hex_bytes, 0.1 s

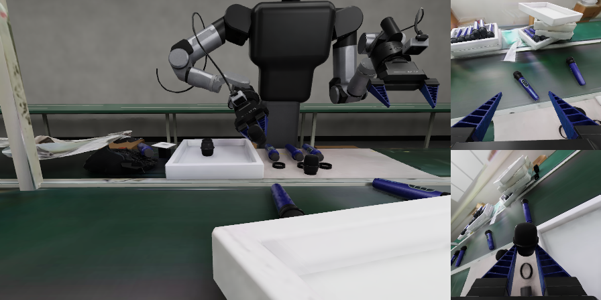R 104 152 729, 15 42 -89, -83 54 11, 38. L 476 43 620, -12 60 -79, -99 -1 15, 103. Camera 262, 0 26 97, 100 0 0

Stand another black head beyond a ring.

7AA7AE87A7DB87173DFFF800800800800800800000
